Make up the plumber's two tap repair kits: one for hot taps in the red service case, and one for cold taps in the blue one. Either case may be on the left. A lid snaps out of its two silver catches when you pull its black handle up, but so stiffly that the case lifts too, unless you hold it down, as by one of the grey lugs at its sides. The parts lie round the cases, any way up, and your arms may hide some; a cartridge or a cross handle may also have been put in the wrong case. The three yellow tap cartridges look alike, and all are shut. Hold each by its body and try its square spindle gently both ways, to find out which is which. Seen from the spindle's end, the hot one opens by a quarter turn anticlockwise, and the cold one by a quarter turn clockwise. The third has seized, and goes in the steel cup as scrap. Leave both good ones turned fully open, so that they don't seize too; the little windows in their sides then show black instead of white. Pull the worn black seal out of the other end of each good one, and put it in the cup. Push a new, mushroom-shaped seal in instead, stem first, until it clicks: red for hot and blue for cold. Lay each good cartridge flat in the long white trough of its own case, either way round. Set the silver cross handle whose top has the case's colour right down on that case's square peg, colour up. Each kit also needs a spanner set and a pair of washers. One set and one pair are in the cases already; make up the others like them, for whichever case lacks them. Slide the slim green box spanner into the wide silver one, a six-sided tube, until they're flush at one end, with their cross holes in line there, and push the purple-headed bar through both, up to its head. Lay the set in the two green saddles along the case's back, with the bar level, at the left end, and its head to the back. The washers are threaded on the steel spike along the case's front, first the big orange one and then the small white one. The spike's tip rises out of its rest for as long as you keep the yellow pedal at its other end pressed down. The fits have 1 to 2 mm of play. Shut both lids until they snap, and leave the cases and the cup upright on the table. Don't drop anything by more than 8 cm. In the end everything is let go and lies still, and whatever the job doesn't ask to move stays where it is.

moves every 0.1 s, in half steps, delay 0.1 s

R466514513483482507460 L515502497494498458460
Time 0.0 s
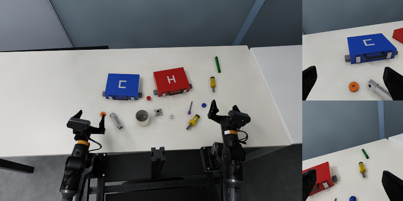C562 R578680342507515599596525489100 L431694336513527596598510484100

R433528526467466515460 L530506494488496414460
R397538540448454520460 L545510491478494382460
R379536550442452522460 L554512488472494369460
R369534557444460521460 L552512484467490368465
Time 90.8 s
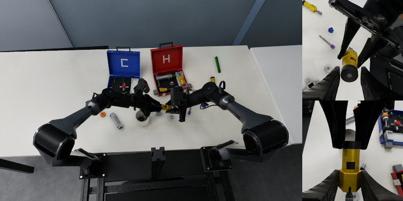C562 R517693341432573502499497600033 L509686341588547500522458412031

hold
L498500501500500500480
L498500501500500500480
L500500500500500500487
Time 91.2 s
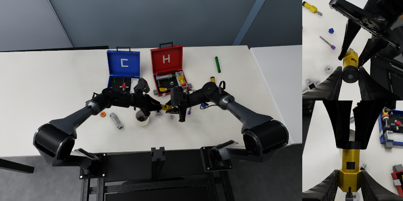C562 R517693341432573502499497600033 L509686341588547500522458412024

L500500500500500500487
L500500500500500500487
L490496499
L483490500
L477486498
L472484497
L469484497
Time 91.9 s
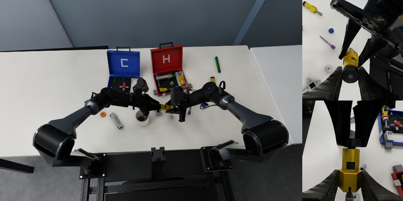C562 R516693341432573502500497600033 L507685341589546500522457412024

L471484496
L482486491
L491490490
L496492491
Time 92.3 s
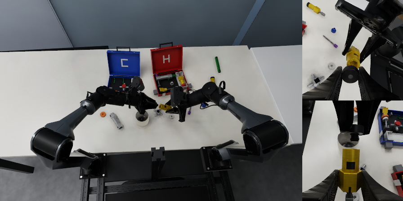C562 R516693341432573502500497600033 L504684342588547500523458412024

L496492491
L496492491
L496492491
L496494493
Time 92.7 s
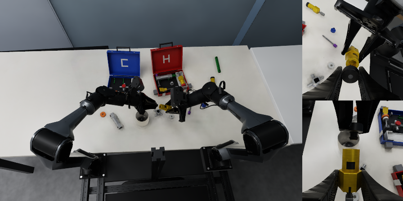C562 R517693341432573502499497600033 L503683341588547500522458412024

L498498497
hold
hold
hold
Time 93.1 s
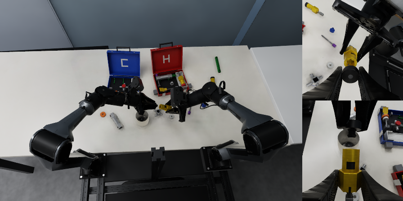C562 R517693341432573502499497600033 L503683341588547500522458412024

R527500497501512502490 L480498499498496508490
R553500493504524502490 L458494499496494515490
R568498490505530504490 L448514499487490538490
R567496491508532504490 L447536497477490559490
R541494496507522503490 L455558497475484574490
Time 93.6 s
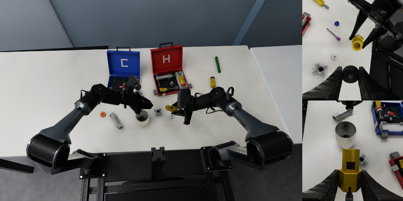C562 R527694339433573513514496599033 L496683341579561500532458415024

R518494498504510502490 L461572495477482583490
R503492501 L467586498486478587490
R500494500 L468592502494476588490
R500494500 L466592503510474583490
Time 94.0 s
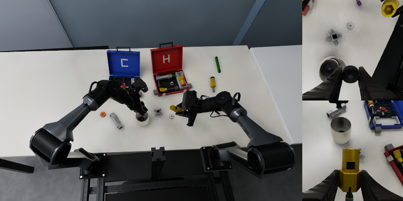C562 R529694339433573516518495598033 L490695339542591499557472423024

R500494500 L466588506518476577490
R499496498 L477558506516484549490
R499496498 L490532507510492525490
L499514506504498509490
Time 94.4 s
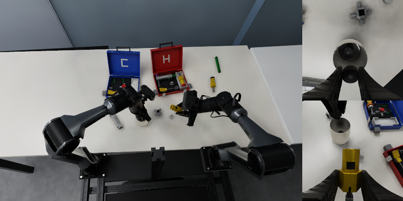C562 R529693339433572517518494598033 L486704339511599509570499428024

L502512503
L503510501
L506508501
L504506502
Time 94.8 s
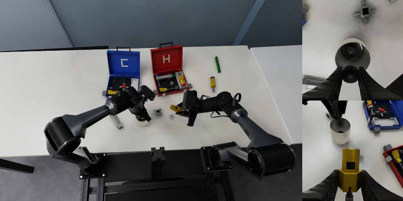C562 R529693339433572517518494598033 L485705339509599509570500428024

L504504502
hold
hold
hold
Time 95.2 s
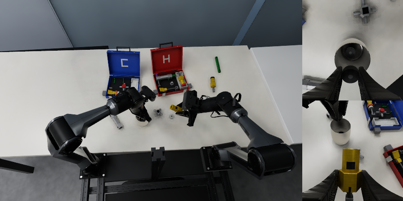C562 R529693339433572517518494598033 L485705339508599509569501428024

hold
L507518503
L513538505
L513548505
L507550503
L500534500
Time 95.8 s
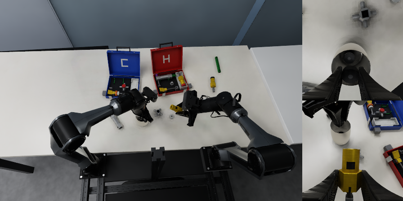C562 R529693339433572517518494598033 L488711340509599510569501428024

L499518498
L497508499500500500514
L496506498500500500507
L496506498
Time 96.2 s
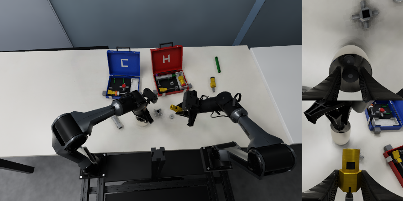C562 R529693339433572517518494598033 L488713341509599510569501428033

L496506498
L496504498
hold
hold
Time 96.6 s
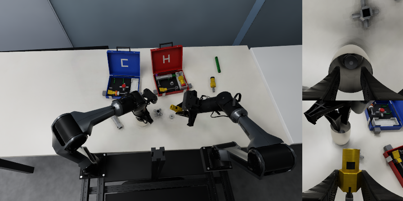C562 R529693339433572517518494598033 L487713340509599509569501428030

hold
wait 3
R503524522484512487490 L496472498
R504548545466526475490 L494446494
R507562568462542465490 L473426492512496485500
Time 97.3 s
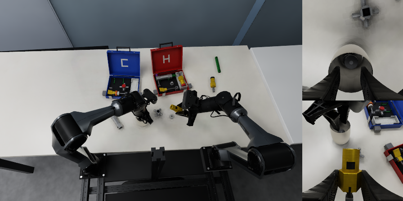C562 R529695340436576513522502597033 L487711340509599510570501428030

R513564580468552459490 L454416490524492472500
R514562582478556460490 L463442491520494477500
R513556580486558461490 L482472498510496486500
R510558580493562468490 L497490502504498495500
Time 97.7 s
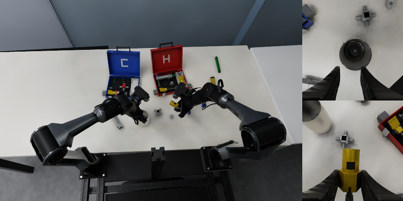C562 R530706351459590512552513585033 L482701338519596520571500430030

R509558578500562471490 L499494503
R506568578503562476490 L500494500
R504576574504560481490 L500494500
R500576560505544487490
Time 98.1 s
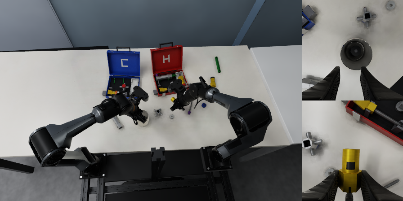C562 R533718360480596518580506560033 L482701339520596520572500430030

R496570548506530491490
R492554534507512496490
R489542527509502499490
R487522523510496501490
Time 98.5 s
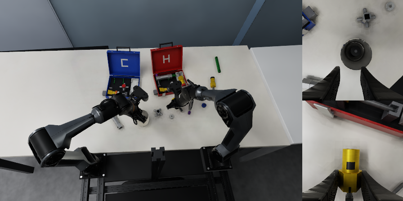C562 R534728364488597519588502547033 L482701339520596521572500430030

R488510518508496502490
R492504513507494500490
R492502510506494498490
R492502510504494499514
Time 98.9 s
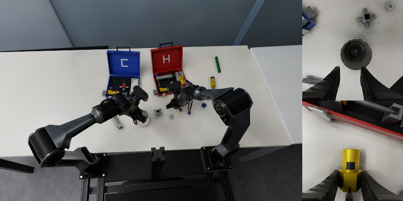C562 R533729365487597521588502547033 L482701339520596521572500430030

R492504510504494499510
R492502510504496499506
R493502507
R496500505
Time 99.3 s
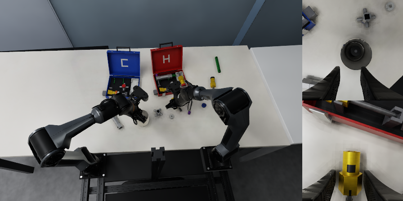C562 R532730366487597522587500549042 L482701339520596521572500430030

hold
hold
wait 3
R503498498517502510500
R505496497532502519500
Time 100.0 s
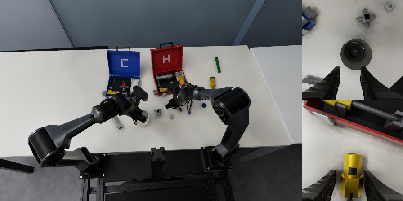C562 R532730366486596524587500549042 L482701339520596521572500430030

R509494492544504526500
R510490493551506529500
R506488498536504521500
R503486501521504513500
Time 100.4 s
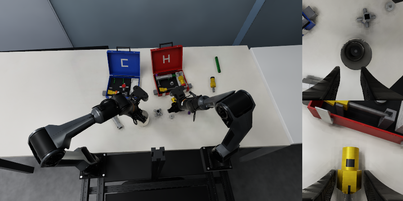C562 R534730365475585546588500548042 L482701339520596521572500430030

R500488500509504506500
R501492497
R504494495
R507496496
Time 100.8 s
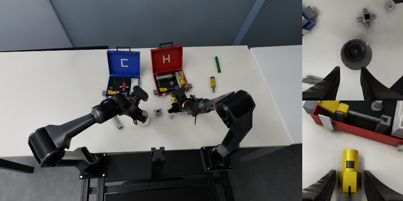C562 R533729366473583549588501547042 L482701339520596521572500430030

R505498497
hold
hold
R500498500500500500477
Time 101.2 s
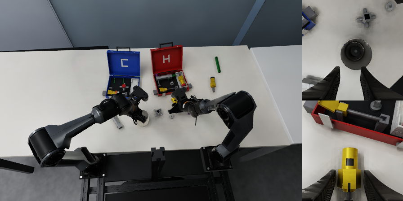C562 R533729365473583550588501547042 L482701339520596521572500430030

R500500500500500500477
R500500500499500498487
R500500500499500498487
R500500500498500501487
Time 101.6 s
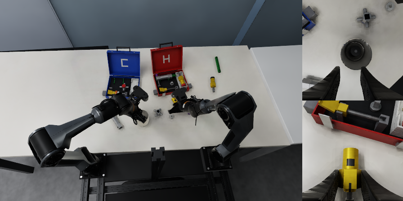C562 R533729365474583550588500547033 L482701339520596521572500430030

hold
hold
hold
hold
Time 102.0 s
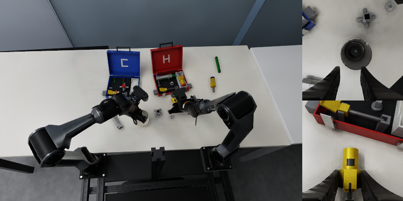C562 R533729365473583549588501547033 L482701339520596521572500430030

hold
R506476501501498497490
R508452502502496496490
R536422503510468469490
